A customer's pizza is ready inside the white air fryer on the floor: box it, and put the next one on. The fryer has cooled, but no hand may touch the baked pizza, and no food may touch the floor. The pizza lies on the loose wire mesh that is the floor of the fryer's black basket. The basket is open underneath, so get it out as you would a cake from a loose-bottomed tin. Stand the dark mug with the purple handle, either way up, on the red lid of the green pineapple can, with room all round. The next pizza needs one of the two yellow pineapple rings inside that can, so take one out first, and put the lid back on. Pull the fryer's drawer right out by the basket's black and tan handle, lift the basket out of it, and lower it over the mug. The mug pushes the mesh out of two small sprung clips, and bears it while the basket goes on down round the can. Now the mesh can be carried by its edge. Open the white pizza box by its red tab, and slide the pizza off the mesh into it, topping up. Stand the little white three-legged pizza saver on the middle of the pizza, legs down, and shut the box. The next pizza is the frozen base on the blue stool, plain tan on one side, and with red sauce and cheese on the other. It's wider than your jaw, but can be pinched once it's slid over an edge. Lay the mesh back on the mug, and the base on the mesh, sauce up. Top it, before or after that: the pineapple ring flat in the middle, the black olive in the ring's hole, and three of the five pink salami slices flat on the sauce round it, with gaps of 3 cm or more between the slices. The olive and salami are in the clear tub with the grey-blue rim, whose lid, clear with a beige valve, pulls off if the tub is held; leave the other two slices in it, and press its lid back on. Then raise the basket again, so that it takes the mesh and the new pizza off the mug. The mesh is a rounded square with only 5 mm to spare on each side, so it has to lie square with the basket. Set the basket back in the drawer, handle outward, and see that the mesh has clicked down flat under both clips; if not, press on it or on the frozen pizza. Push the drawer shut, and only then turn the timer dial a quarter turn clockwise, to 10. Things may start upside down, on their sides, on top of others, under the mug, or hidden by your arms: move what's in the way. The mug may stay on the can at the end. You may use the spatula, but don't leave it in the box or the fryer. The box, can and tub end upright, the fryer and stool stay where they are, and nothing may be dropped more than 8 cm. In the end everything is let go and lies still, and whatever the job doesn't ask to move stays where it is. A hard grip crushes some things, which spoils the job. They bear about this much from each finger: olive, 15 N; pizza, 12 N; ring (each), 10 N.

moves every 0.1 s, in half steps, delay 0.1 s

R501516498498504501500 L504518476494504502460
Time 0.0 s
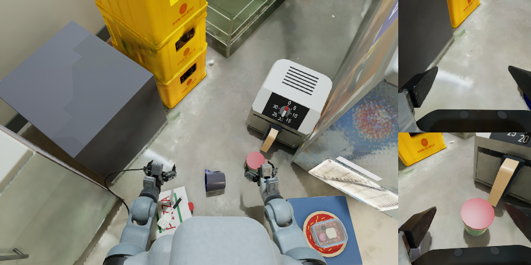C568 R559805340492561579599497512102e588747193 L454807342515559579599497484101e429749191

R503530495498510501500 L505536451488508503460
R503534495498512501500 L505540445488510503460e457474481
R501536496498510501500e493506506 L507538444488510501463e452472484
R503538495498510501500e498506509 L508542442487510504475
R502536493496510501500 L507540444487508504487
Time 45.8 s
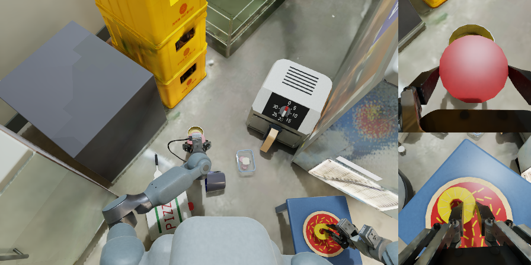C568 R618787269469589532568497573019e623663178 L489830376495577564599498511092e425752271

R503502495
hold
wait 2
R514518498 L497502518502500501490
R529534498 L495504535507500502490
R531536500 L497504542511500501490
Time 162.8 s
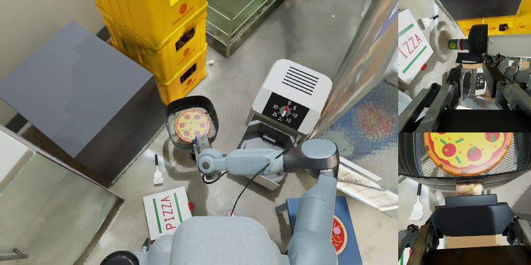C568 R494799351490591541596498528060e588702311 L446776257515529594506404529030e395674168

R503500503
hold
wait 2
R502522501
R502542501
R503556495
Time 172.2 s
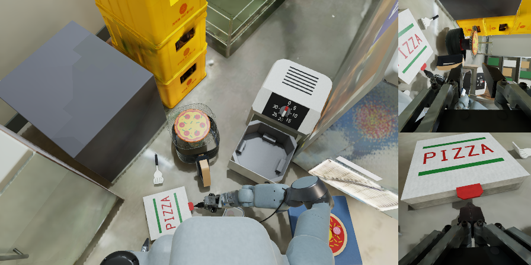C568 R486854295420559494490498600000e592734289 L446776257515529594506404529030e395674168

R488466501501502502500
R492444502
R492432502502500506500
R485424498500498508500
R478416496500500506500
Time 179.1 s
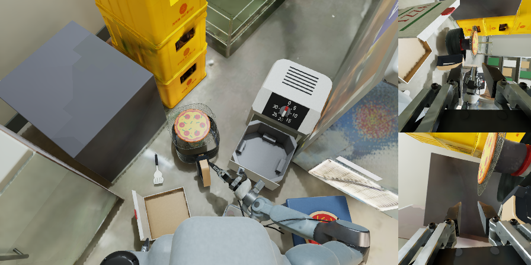C568 R504798338425501566519596520028e616738252 L446776257515529594506404529030e395674168

R507524533490510509500
R510528543487514512500
R503522541487514512500
R504516522493508506500
R505514517495506505500
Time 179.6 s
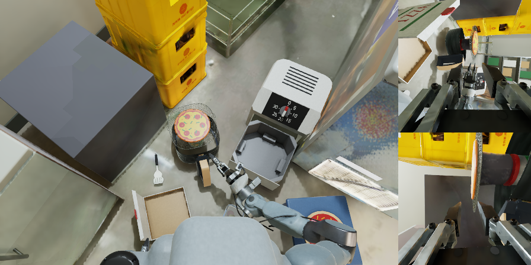C568 R505803348432501574510599508028e609744252 L446776257515529594506404529030e395674168

R506516521491508507500
R504514520491508507500
R502512516495506504500e485514490
R501512512495504504500e487512489
R506512513495506504500
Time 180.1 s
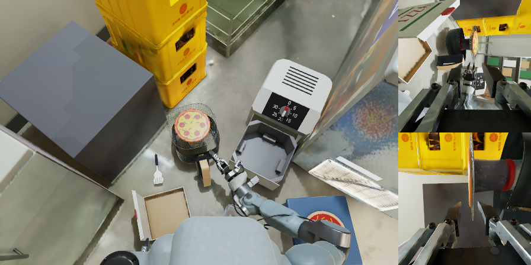C568 R506805352436501577506600503028e606746252 L446776257515529594506404529030e395674168

R506512513495506504500
R503512512495504504500
R502510508
R503506503
R501502502
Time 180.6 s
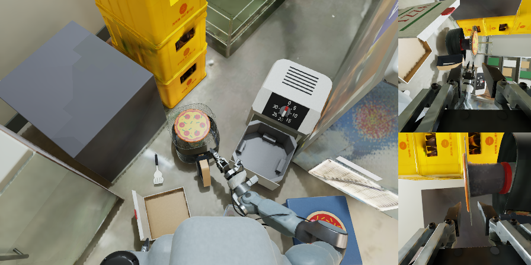C568 R506807355438502579503600500028e603748252 L446776257515529594506404529030e395674168

R501502502
hold
R492502515
R485502527
R480498533
R482502532
R480502531
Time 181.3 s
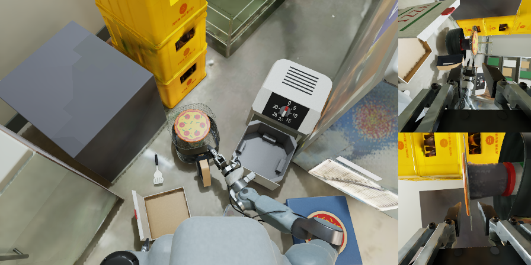C568 R503807360438502579503600500028e600749254 L446776257515529594506404529030e395674168

R480502533
R489500520
R500502506
R502504501
R502502499500502500472
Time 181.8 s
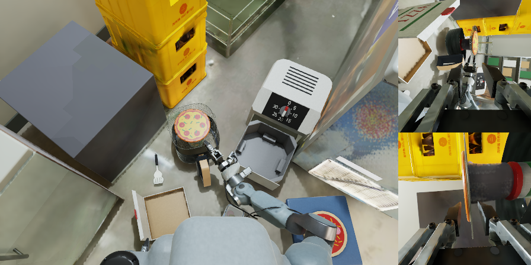C568 R499807364438502579503600500028e597750257 L446776257515529594506404529030e395674168

R502502499500502500472
R499502498500500500483
hold
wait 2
R500490500
R500480500
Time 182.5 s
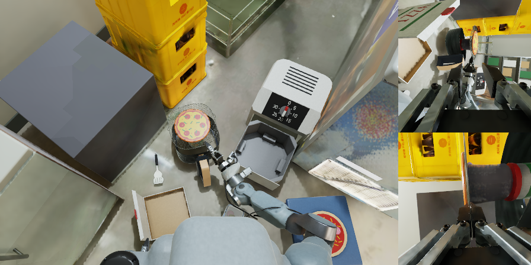C568 R500807364439502579503600500002e597750257 L446776257515529594506404529030e395674168

R500472500
R498468501
R499466502e511498488
R499466504e509498487
R499476502
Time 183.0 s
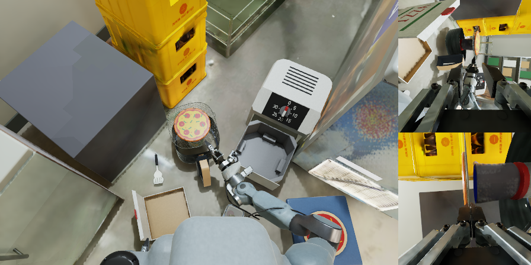C568 R500803364439503579504600499002e600749256 L446776257515529594506404529030e395674168

R499486502
R501494502
R501494502
R501494502
R501494502
R501496502
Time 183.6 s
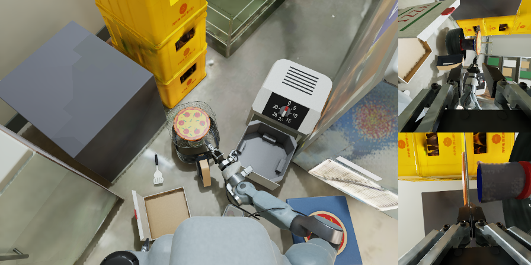C568 R500801364439502579503600499002e601749255 L446776257515529594506404529030e395674168

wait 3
R498498469499486498499
R493498440498470499499
R497500453498478499499
R494494456499478498499
R488492437499468496499
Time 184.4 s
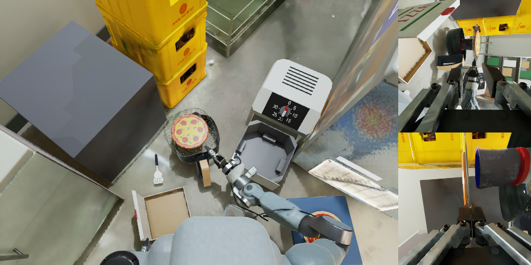C568 R499800355427504569505600499002e607745255 L446776257515529594506404529030e395674168

R498498455499478496499
R496496455499476498499e520484496
R488494435499466498499e522480498
R501498458499480498499
R501498458499480498499
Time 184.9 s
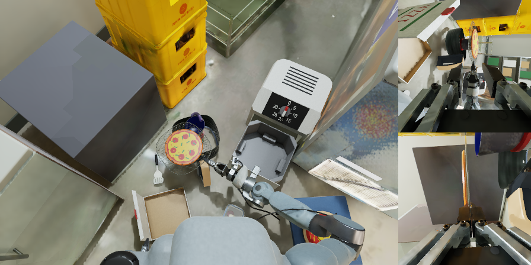C568 R498800341413507548508600500002e614739255 L446776257515529594506404529030e395674168

R492494436499468496499
R498498455499478496499
R496496457498478499499
R492496434498468499499
R498498457499478498499
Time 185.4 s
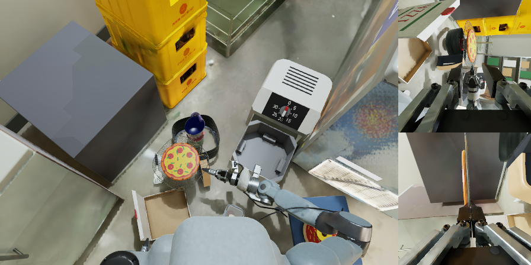C568 R496799327404510526510599501002e617734258 L446776257515529594506404529030e395674168

R499498459499480496499
R495498439499470496499
R498498455498478499499
R497502461497480497499
R497508445498472494499
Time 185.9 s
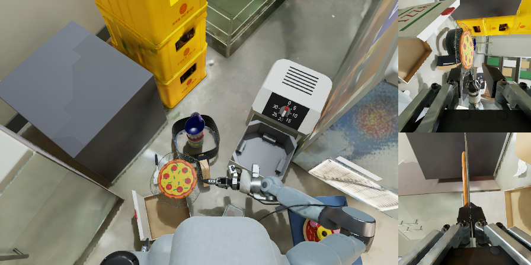C568 R495799315401513505513599503002e619731262 L446776257515529594506404529030e395674168

R494514441498472494499
R492516448498474494499
R491524453498478494499e488488545
R493530460498482494499e484486548
R495542468499484490499
